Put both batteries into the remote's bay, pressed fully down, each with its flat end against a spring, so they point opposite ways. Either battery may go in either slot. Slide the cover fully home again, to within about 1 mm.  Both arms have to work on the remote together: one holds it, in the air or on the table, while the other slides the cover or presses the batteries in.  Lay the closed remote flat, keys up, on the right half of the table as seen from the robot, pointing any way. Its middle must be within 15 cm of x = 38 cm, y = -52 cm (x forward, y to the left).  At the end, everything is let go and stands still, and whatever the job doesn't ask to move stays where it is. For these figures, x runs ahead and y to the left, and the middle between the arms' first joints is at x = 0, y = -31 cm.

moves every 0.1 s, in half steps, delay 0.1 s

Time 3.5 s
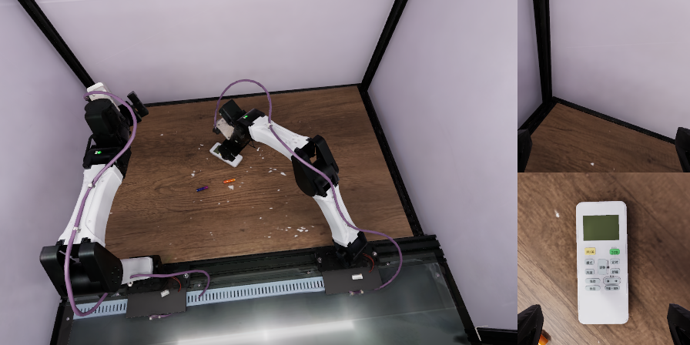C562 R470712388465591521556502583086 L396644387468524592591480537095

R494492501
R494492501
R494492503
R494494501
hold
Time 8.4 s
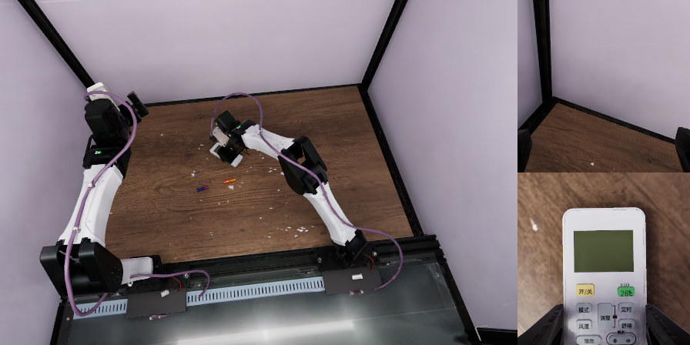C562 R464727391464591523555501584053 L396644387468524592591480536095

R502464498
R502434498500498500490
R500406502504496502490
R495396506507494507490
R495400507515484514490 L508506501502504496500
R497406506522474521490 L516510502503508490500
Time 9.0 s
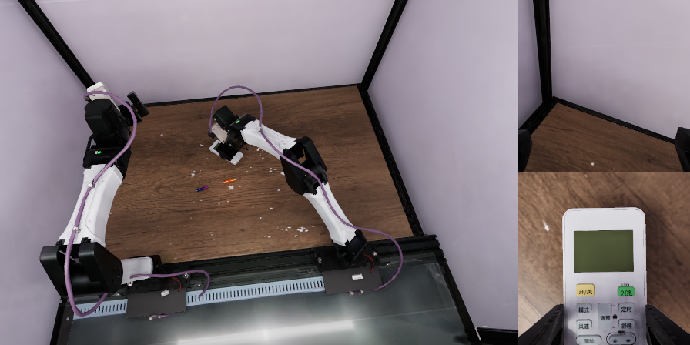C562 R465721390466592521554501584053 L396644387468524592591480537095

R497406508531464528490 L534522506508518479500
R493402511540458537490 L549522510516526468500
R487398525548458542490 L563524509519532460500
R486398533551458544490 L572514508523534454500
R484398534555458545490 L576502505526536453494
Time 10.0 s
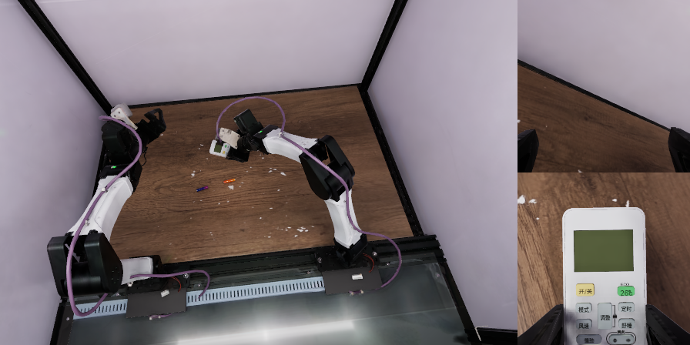C562 R468713386438574526517481597053 L414664387507526596582443509086

R496392514568460538490 L584494485516542451500
R499392510570462538490 L584500483511544453500
R502392504572462536490 L583506479507544453500
R504392502572464536490 L581512477503546454500
R506392499575464535490 L580518473499546456500
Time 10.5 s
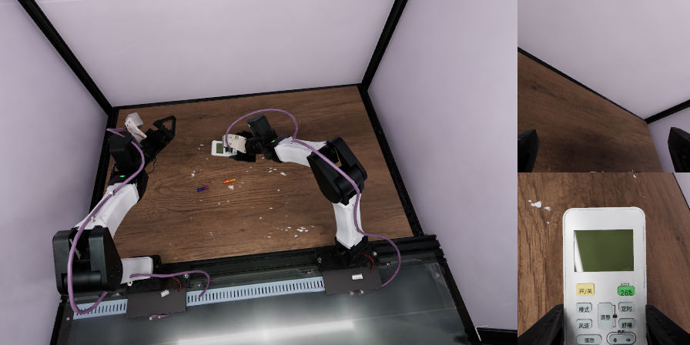C562 R471709385424558529502457590053 L426669384534518592563422492086

R508392497577466533490 L580516469499548458500
R513394491579466531490 L580514465497548457500
R515396488579468531490 L579514459495548459500
R518398484579470529490 L578514454492548461500
R520400482579472529490 L574514452490550463500
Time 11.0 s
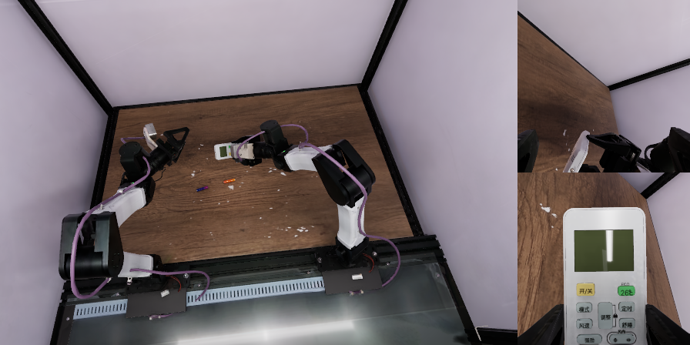C562 R474705382413541529493432573053 L439678379559512580538409486086

R523402478581472527490 L572514448488550464500
R525402477581472527490 L569516445486550468500
R525406475582474525490 L567516439485550470500
R525408473578478525490 L561514441485548474500
R521414476568482522490 L546508451488538479500
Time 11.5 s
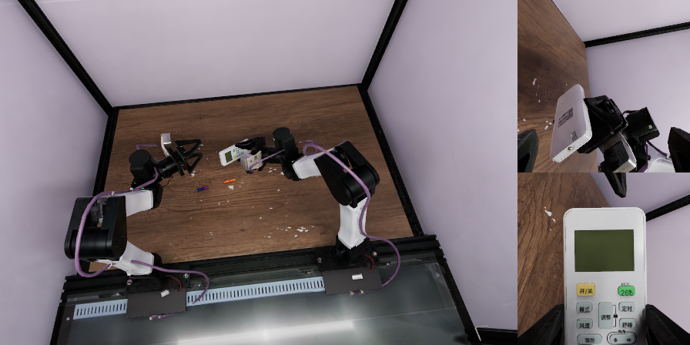C562 R478701377407524527490412546053 L451684370580507560515402490086

R519418478562484521490 L537504458490534483500
R518422482556488518490 L532502463493528487500
R520428484550490518490 L528504465493526489500
R520438484545492515490 L526506467493522491500
R519440488541492515490 L521506472493520493500
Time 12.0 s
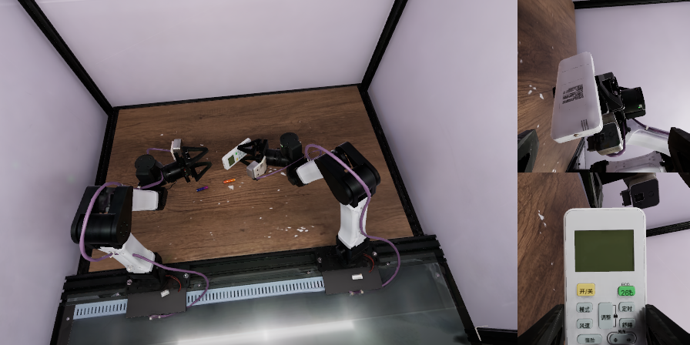C562 R480697374404513524493403524053 L457687364589502545505400496086

R517444490535494512490 L516504480494516495500
R517448490533494512490 L514506481494514495500
R517454490531496512490 L514506481494514495500
R519456488531496512490 L514508481494514495500
R517456492529496511490 L514508483494512495500
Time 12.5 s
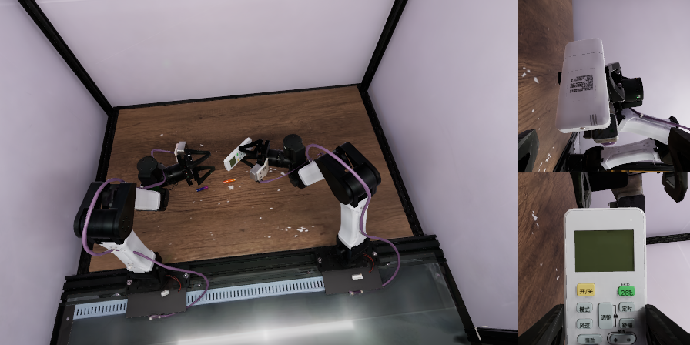C562 R481695372403508521495401513053 L460688361593501537501400500086

R517460496523498509490 L510504487496508498500
R514462498519498508490 L507502491498506498500
R512466497517500508490 L505500493
R512466499515500508490 L503500494
R512466499515500508490 L502502496
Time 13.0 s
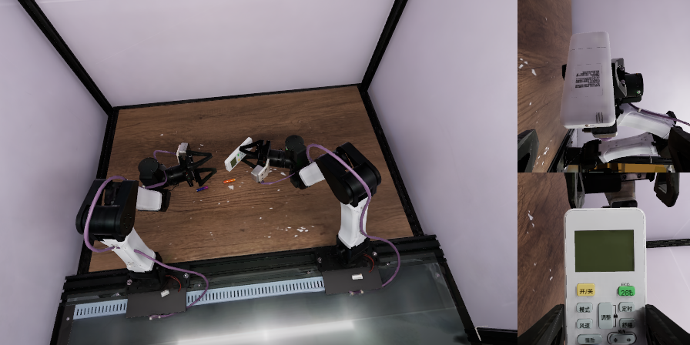C562 R482694371402505520496400508053 L461688360594500534500400501086

R510470499513500506490 L502504496
R508472499511500505490 L502504496
R502478498508500503490 L502502498
R500488498
hold
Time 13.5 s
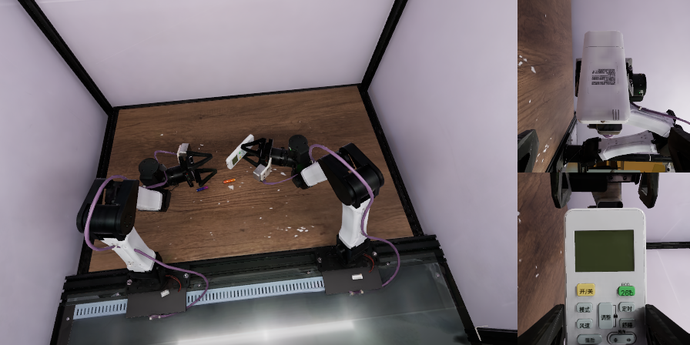C562 R483689371402501520499400501053 L461689359594500533500400501086

R500506500
R500508502
R500506502
R500506500
R500506500
R500506500
R500506500
R500506500
R500506500
R500504500
hold
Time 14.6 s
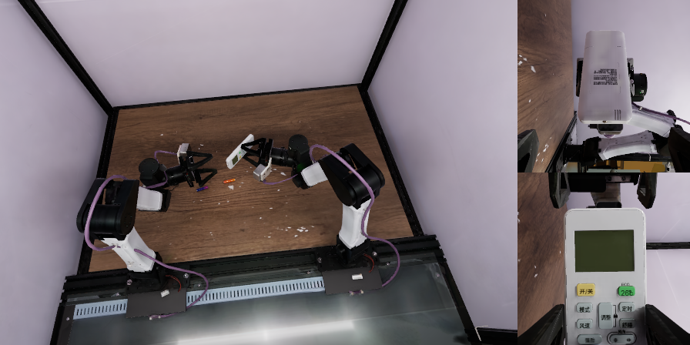C562 R483689371402501520499400501053 L461689359594500533500400501086

hold
hold
hold
L525500507
L545500511500502498500
L555500514
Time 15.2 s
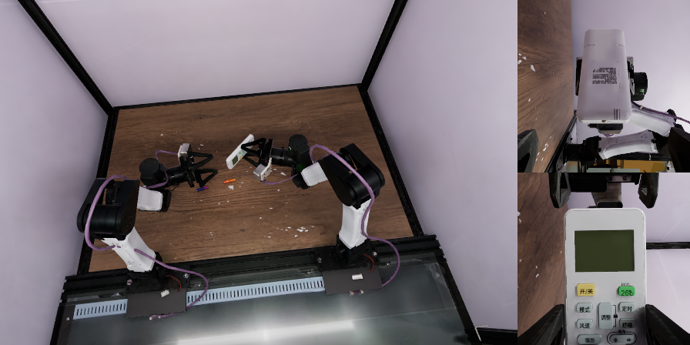C562 R483690371402502520499400502053 L463689358595500531500400502086

L545496525502496498486
L533490530504492498486
L525488529504492498492
L521492529504492498500
L517496524502492498500
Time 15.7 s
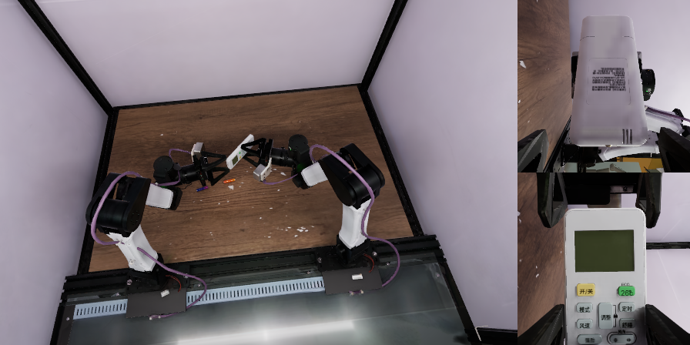C562 R483690371402502520499400502053 L472689360596500528499400502072

L516496522502492498500
L514492522502492498500
L514488522502494498500
L514488522504494498500
L508492519502494500500
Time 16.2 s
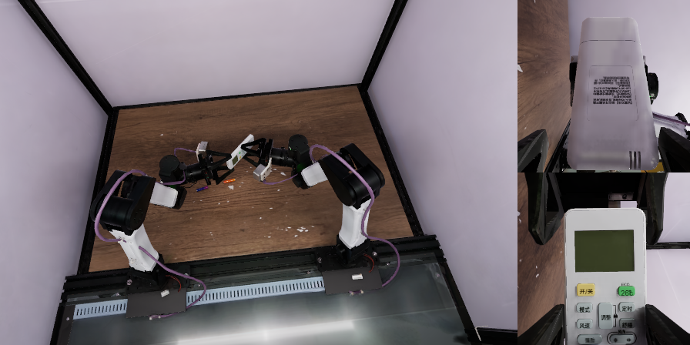C562 R483690371402502520499400502053 L476690361596499529499400501072

L502496516500494500500
L498496516500494500500
L498494516502494500500
L498494514
L498494514
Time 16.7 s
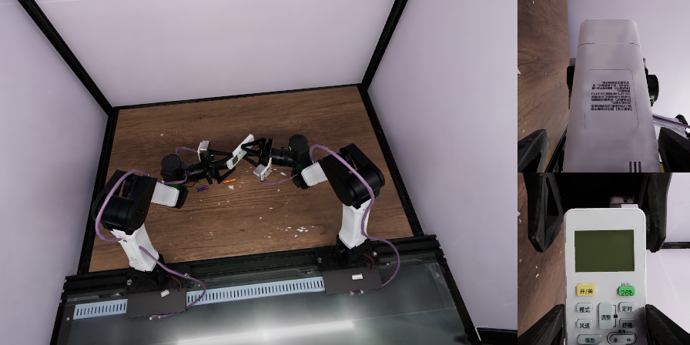C562 R483690371402502520499400502053 L477690362596500530499400502072

L497494512
L497496508
L498496504
hold
hold
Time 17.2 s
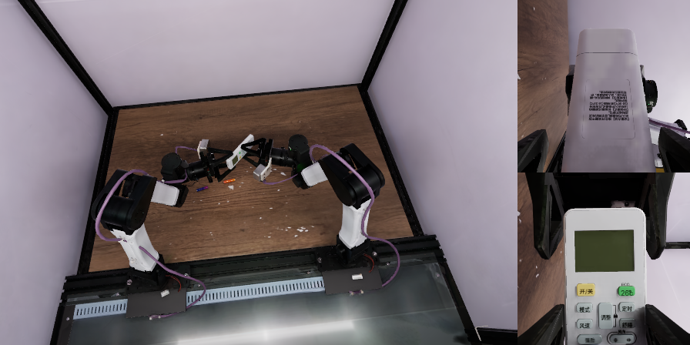C562 R483690371402502520499400502053 L477689363595500531499400502072

hold
L500496498
L500496498
L500496498
L500496498
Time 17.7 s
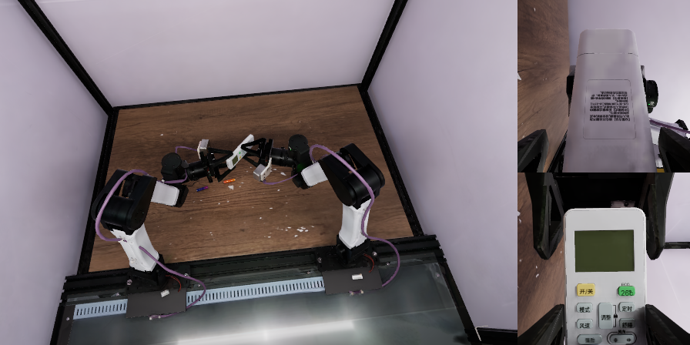C562 R483690371402502520499400502053 L477690363595500532499400501072

L500496498
L500496498
L500496498500500500460
L500496498500500500460
L500496498500500500460
L500500500500500500460
L500500500500500500460
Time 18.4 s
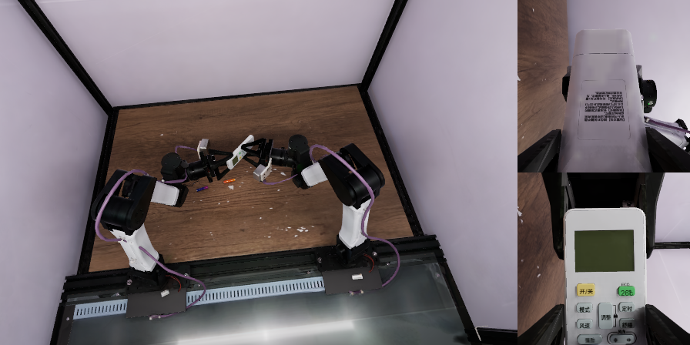C562 R483690371402502520498400502053 L477689363595499532499400501053

L500500498500500500460
R500496500502500502523
R498498500502500502522
R498498500502500502521
hold
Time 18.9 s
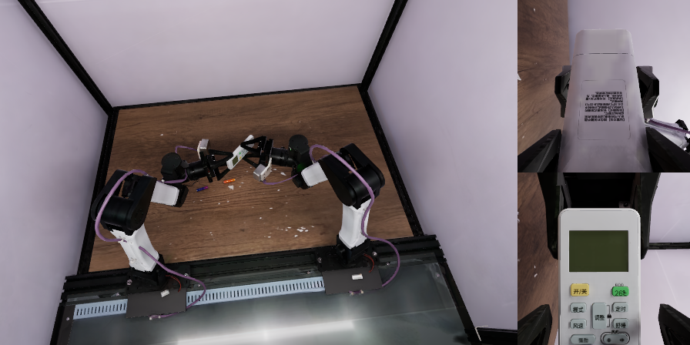C562 R483689371402501520499400500074 L477689363595500532499400501053

R500508500
R500510500
R500510500
R519510496
R537508492
